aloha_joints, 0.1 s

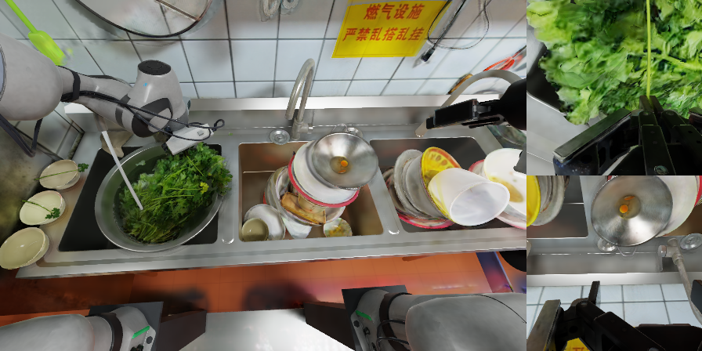R joints -1 -64 -8 -159 -4 127 -5, 353 -404 634, 51 2 -86, -1 100 1, 88. L joints 11 21 -25 -124 24 142 -67, 547 239 298, 2 9 -100, -59 81 6, 5. Camera 74 -3 937, 50 -6 -87, -6 -100 3
[0.189, 0.373, -0.428, -2.168, 0.415, 2.481, -1.174, 0.05, -0.015, -1.115, -0.131, -2.774, -0.065, 2.208, -0.081, 1.00]

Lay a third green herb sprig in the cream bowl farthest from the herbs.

[0.202, 0.335, -0.438, -2.196, 0.382, 2.473, -1.148, 0.05, -0.015, -1.115, -0.131, -2.774, -0.065, 2.208, -0.081, 1.00]
